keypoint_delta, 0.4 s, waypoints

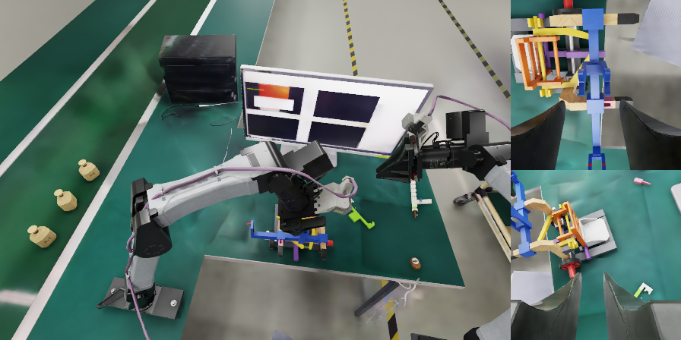R 326 589 446, -89 38 24, 34 23 91, 21. L 104 637 324, 47 88 -6, -9 -1 -100, 53. Camera 869, 0 79 61, 100 0 0

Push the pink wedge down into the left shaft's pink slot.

R500500499501500505498498497 L464496528525492530505490507
